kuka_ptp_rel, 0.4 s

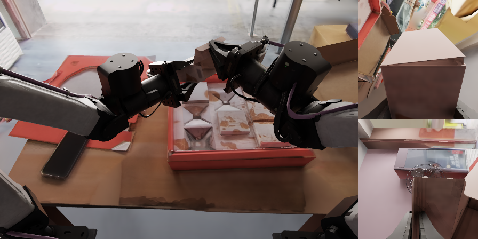R joints 37 71 31 49 -4 91, 312 -65 313, 75 64 16, 12 11 -99, 6. L joints -43 90 39 50 6 -117, 322 -19 243, 65 -76 -1, 36 29 89, 43. Camera -152 -14 579, 69 4 -73, 3 -100 -3

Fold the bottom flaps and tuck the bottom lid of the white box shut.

R: GRIP(5.0)
L: PTP_REL {A1 0.01, A2 0.06, A3 -0.05, A4 0.12, A5 0.02, A6 0.02}
L: GRIP(37.3)
